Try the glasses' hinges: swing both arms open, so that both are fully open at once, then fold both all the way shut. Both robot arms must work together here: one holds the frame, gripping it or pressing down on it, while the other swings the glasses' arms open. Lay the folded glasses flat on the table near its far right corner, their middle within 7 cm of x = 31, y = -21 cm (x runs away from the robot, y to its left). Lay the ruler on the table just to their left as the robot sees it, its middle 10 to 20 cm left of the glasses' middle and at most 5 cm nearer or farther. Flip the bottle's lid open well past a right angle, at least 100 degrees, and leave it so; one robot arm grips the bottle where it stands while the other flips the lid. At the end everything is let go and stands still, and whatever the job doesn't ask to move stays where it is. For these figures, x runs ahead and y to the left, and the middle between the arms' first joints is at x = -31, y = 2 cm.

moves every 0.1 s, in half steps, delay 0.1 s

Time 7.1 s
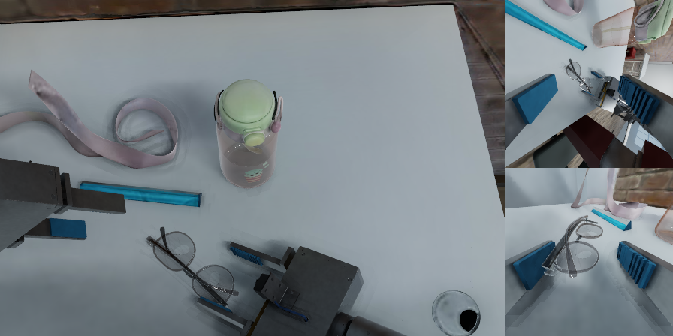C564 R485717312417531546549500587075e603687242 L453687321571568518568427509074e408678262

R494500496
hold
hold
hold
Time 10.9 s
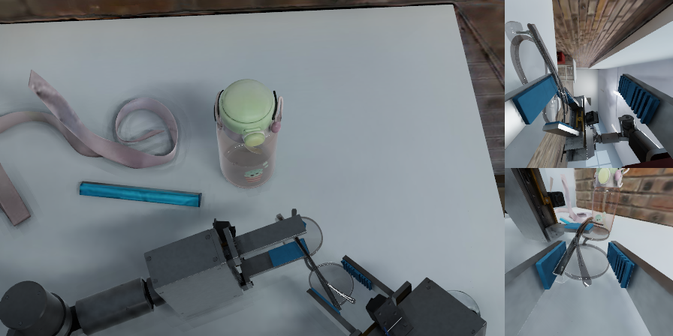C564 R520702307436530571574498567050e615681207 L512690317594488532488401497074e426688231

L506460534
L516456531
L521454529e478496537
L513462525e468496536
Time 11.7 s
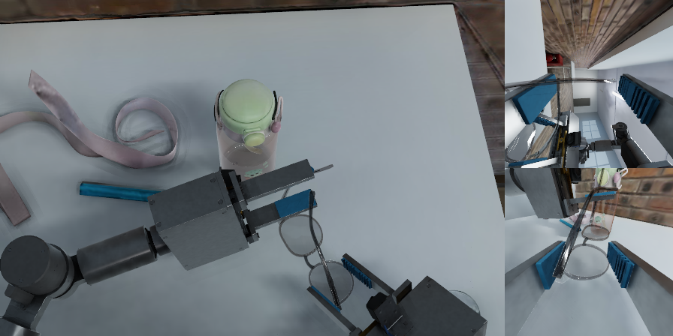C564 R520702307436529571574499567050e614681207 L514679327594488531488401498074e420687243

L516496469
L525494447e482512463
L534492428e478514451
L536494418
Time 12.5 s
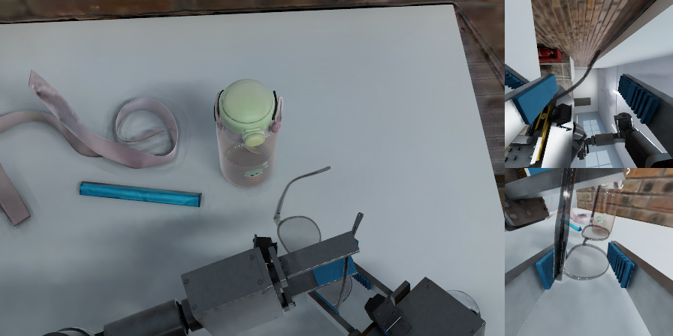C564 R519702307436530571574498567050e614681207 L525675303594488532488401496074e419690225

L511498473e482502491
L507500486
hold
hold
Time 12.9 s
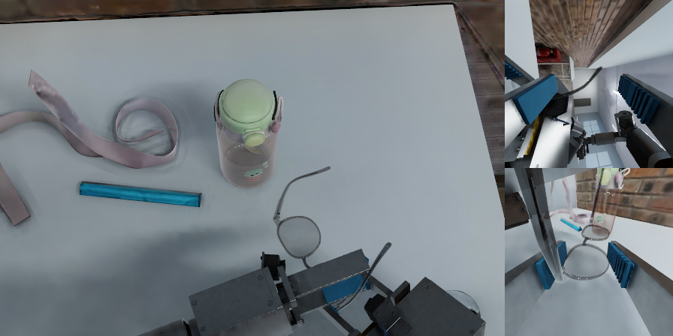C564 R519702306436530571574498567050e614681207 L526675300594487532488401496074e417690223

hold
L486496503
L472494509
L464488492
L459482474
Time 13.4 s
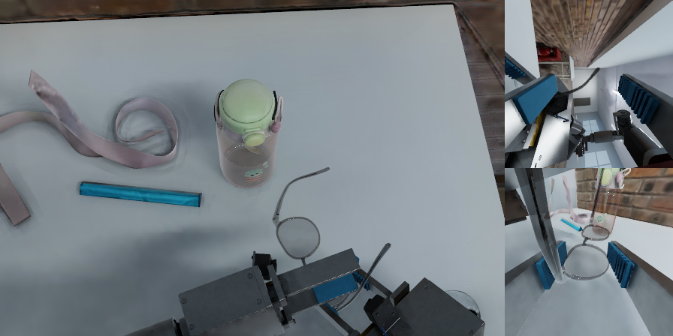C564 R519702306436530571574499567050e614681207 L523674300594487532488401497074e415690222

L486482459
L514480455
L530480469
L541484484
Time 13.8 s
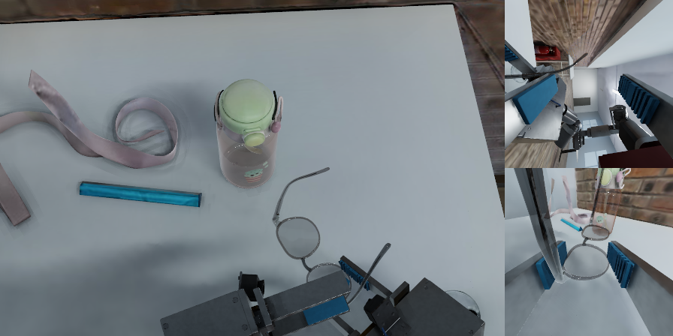C564 R519702306436530571574499567050e614681207 L521669292594488532488401497074e414690216

L544490508
L547496526e528502541
L516504545e491504560
L485510551
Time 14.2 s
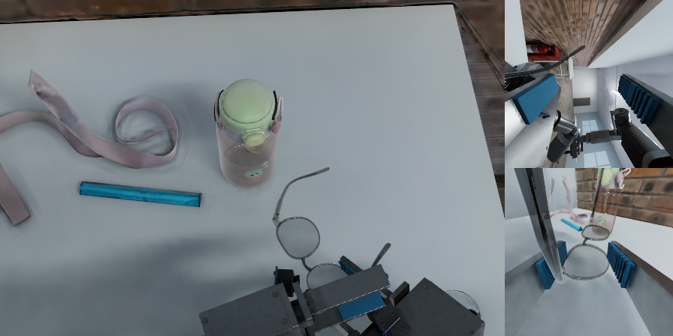C564 R519702306436530571574499567050e614681207 L530668295594488532488401498074e420690219

L459522564
L448532569
L447542563
L449552555
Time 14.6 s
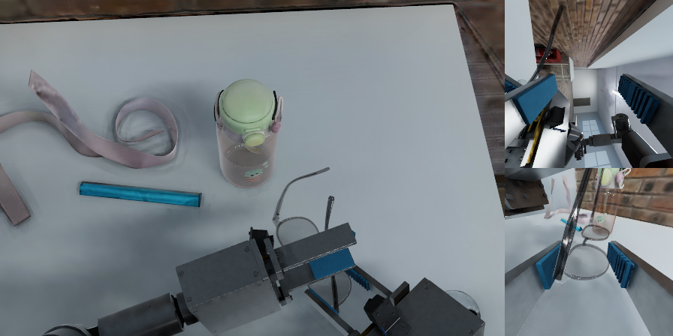C564 R519702306436530571574499567050e614681207 L522674308594487532488401497074e412690232

L460552540
L471542527
L483536513
L494524504
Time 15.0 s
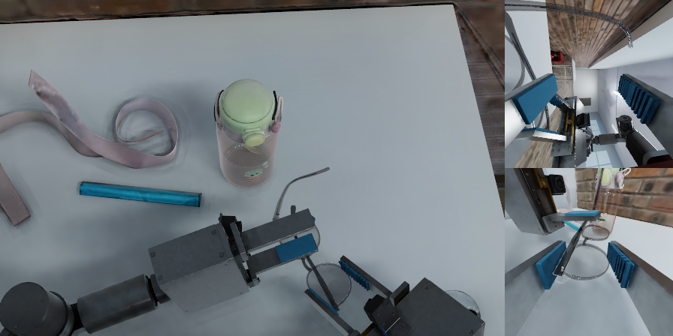C564 R519702306436530571574498567050e614681207 L513686316594488532488401497074e411689235

L500512500
hold
L490486503
L478472507
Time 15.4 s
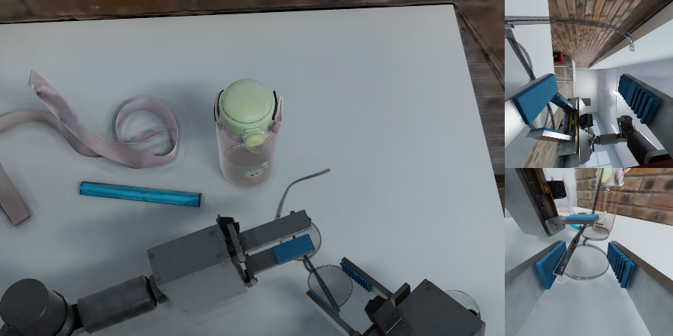C564 R520703306436530571574499567050e615681207 L513686316594487532488401497074e411689235

L455476518
L437480527
L442482543
L455482556
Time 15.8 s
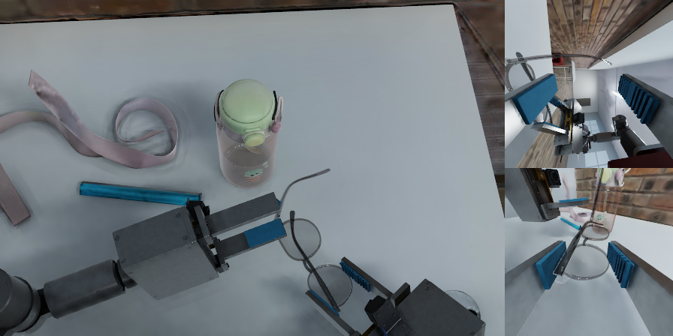C564 R519703306436530571574499567050e615681207 L503682321594488532488401497074e405688238

L481482555
L506484546
L532486534
L549486526
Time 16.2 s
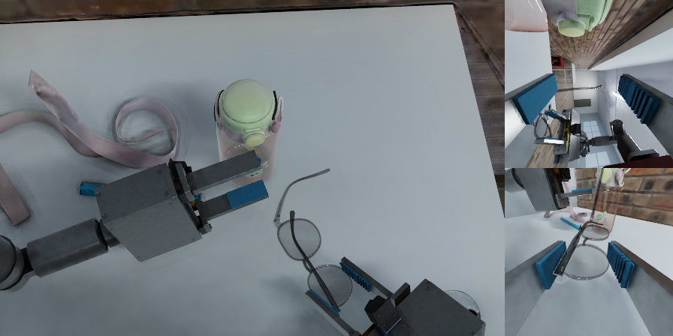C564 R519703306436530571574499567050e615681207 L501678331594488532488401497074e405686246

L547492490
L536498458
L532514432
L530524421
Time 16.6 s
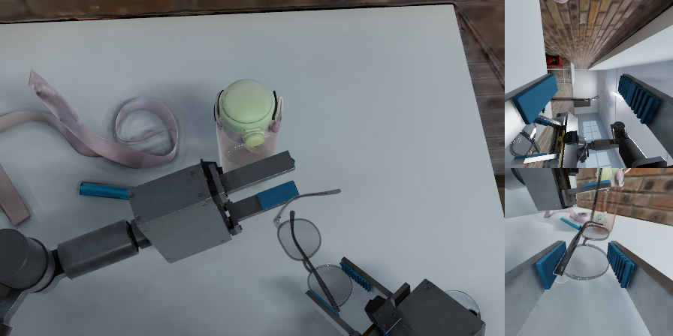C564 R519703306436530571574499567050e615681207 L510677327594487532488401496074e409686245

L521530437e519516439
L514536455e521510451
L505530480
L502526494
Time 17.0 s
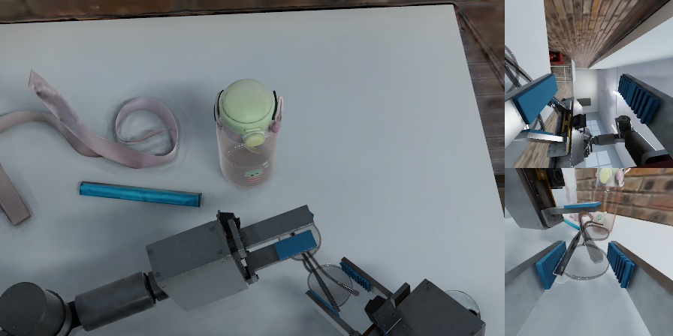C564 R519703306436530571574499567050e615680207 L514684315594488532488401497074e412689235

L500514500
hold
hold
hold
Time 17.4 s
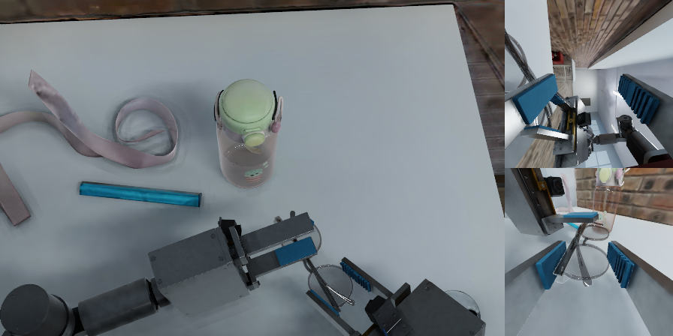C564 R520703306436530571574499567050e615681207 L514686315594487532488401497074e412689234

L490484501
L482470499500500502500
R509504516 L456464506497498510500
R518508533 L431460515497498516500
R533512560500502500490 L414460528499498518500
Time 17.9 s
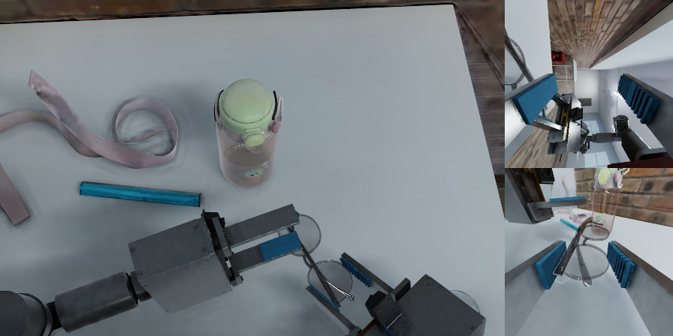C564 R521703309436530571574499567050e616681211 L505678316594494533494400500074e402688236

R546516582 L410460537501498518500
R551516593500504500490 L415464554499498512500
R555514599 L418468568500498506500
R557514601 L428468572500498500500e484476547
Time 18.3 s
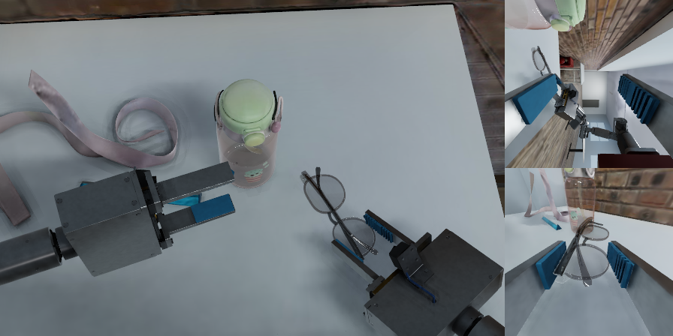C564 R530706326437530572575500566050e622682223 L489671325594502534502400500074e389683243

R559512605502502498490 L434468575e495478550
R559506605502504498490 L449472563498500496500
R557504605 L457476554
R557500603500504500490 L470482537500498498500
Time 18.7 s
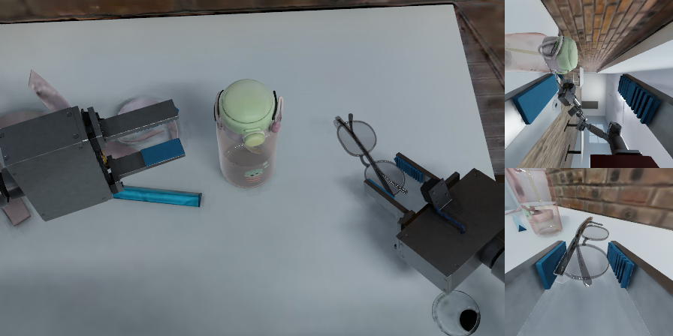C564 R542708348439530573577499564050e628679240 L476666340594501535501400501074e386678253

R559494605 L481488523
R553490597 L491494512
R551490591500502500490 L498498502
R539504570
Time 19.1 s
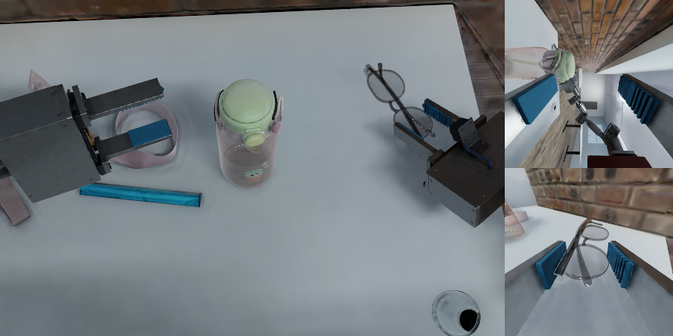C564 R554708369440530574578499563050e630673256 L473664344593501536500400501074e386676256

R526520547
R511534525
R500544506
R500536502
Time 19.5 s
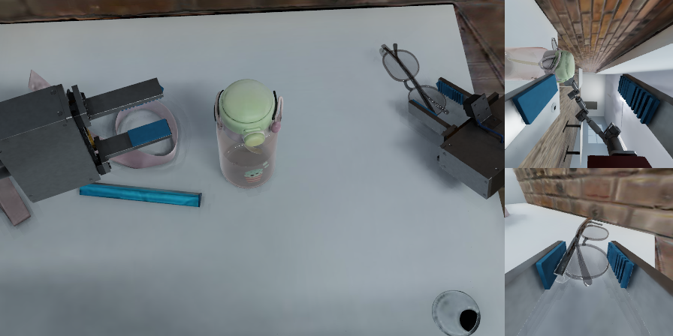C564 R560713378441530575578499562050e627672262 L473664344593501536500400501074e386676256

R498522498
R498510500
hold
hold
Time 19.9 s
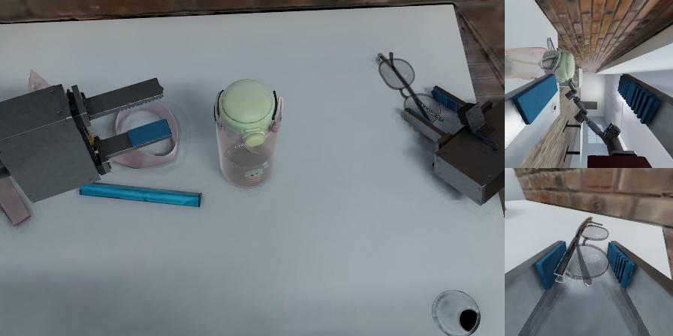C564 R560717378441530575578499562050e624674262 L473664344593501536500400501074e386676256

hold
hold
R500500500500502498520
R500500500502502498520
R500500498500500500512
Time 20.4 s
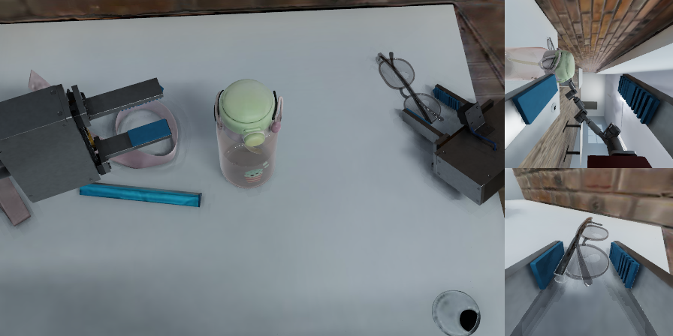C564 R560717378441530575579499562063e624674262 L473664344593501536500400501074e386676256

hold
hold
hold
hold
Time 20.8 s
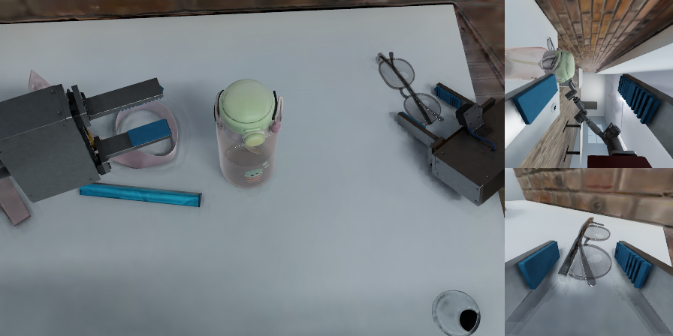C564 R559717378441530575578499562069e624674262 L473664344593501536500400501074e386676256

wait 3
R504482494500500500506
R509466486500500500505
R511448477
R510434466
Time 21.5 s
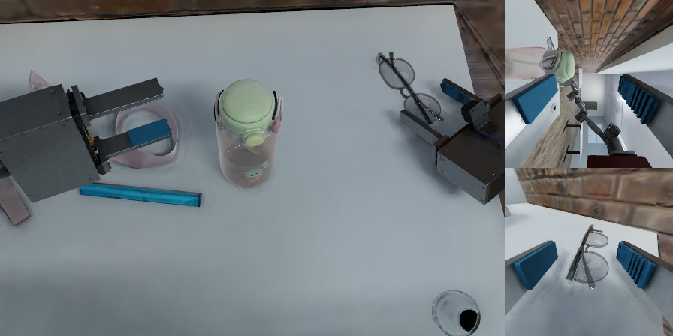C564 R560711376441530575578499562074e628673260 L473664344593501536500400501074e386676256

R482456453500498498500
R453482442
R424494426498496498500
R408500417496496498500
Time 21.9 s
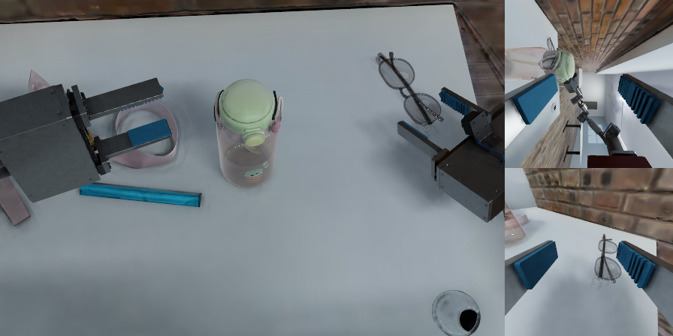C564 R554704365441531574578498563074e634671255 L473664344593501536500400501074e386676256

R402502413496496498500
R404502413498496498500
R404502415498496498500
R400502415496496500500
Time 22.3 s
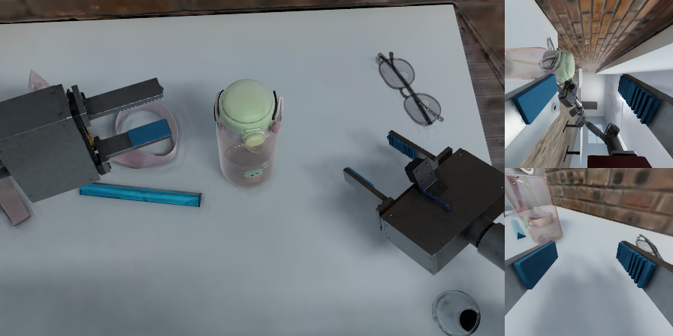C564 R533704347439533572576498565074e628677249 L473664344593501536500400501074e386676256

R398502421496496500500
R394502425496494498500
R389502436496494498500
R385502444496494498500e404526489
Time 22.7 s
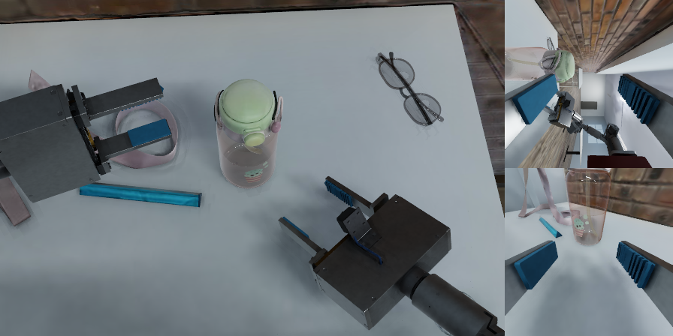C564 R511705331437536569573499568074e614683246 L473664344593501536500400501074e386676256

R385502474496494498500e401516509
R382504498496494498500
R396502529498494498500
R407502547496494498500
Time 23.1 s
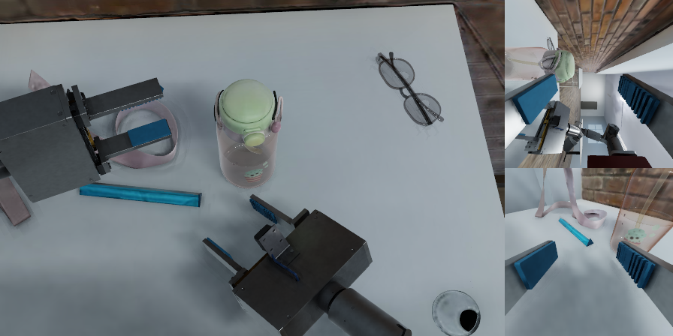C564 R487707327435540565570499571074e595685249 L473664344593501536500400501074e386676256

R430502546
R446506535498498500500
R471512519
R492520508
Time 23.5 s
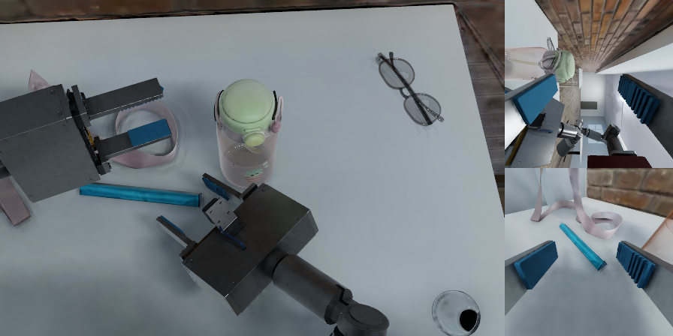C564 R473708335434542562569500573074e582682258 L473664344593501536500400501074e386676256

R498512502
R500504500
hold
hold
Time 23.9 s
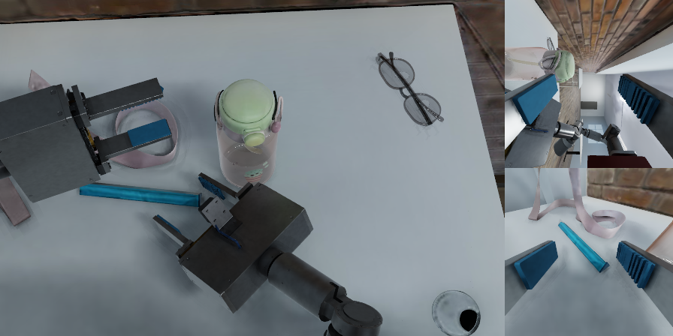C564 R473711336434542562568500573074e580681259 L473664344593501536500400501074e386676256

R490508507
R479516517
R477524517500500498500
R479526517
R488522505500496498500e493492514
